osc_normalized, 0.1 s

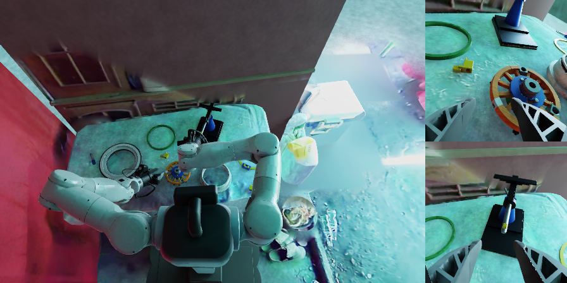R 481 14 237, 78 -11 -62, -11 -99 3, 42. L 380 215 79, 59 -54 -59, -51 -82 25, 44. Camera -169 -33 1320, 50 -3 -86, -5 -100 0

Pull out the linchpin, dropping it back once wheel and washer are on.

[0.017, -0.002, -0.007, 0.003, -0.021, -0.050, 0.02, 0.000, 0.000, 0.000, 0.000, 0.000, 0.000, -0.09]
